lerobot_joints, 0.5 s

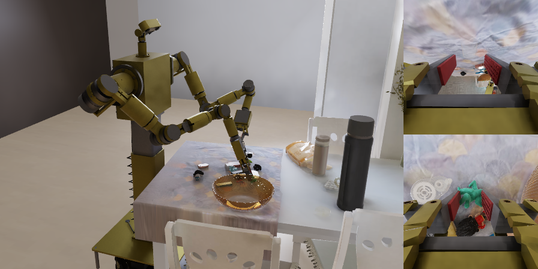R joints -51 113 -154 59 4 -87 -126, 581 -54 28, 40 -2 -92, 18 -98 10, 37. L joints -119 -97 62 -92 -37 131 -89, 412 310 64, -3 -77 -64, 100 -5 1, 52. Camera 939 -1744 871, -32 88 -34, 94 34 0
{"right_j1.pos": -50.9, "right_j2.pos": 112.7, "right_j3.pos": -154.1, "right_j4.pos": 59.1, "right_j5.pos": 3.8, "right_j6.pos": -86.8, "right_j7.pos": -126.0, "right_grip.pos": 44, "left_j1.pos": -119.0, "left_j2.pos": -97.0, "left_j3.pos": 62.0, "left_j4.pos": -92.2, "left_j5.pos": -37.0, "left_j6.pos": 130.7, "left_j7.pos": -89.0, "left_grip.pos": 62}

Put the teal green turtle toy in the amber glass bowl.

{"right_j1.pos": -41.8, "right_j2.pos": 114.0, "right_j3.pos": -147.1, "right_j4.pos": 61.3, "right_j5.pos": 9.7, "right_j6.pos": -99.1, "right_j7.pos": -127.4, "right_grip.pos": 0, "left_j1.pos": -119.0, "left_j2.pos": -97.0, "left_j3.pos": 62.0, "left_j4.pos": -92.2, "left_j5.pos": -37.0, "left_j6.pos": 130.7, "left_j7.pos": -89.0, "left_grip.pos": 63}
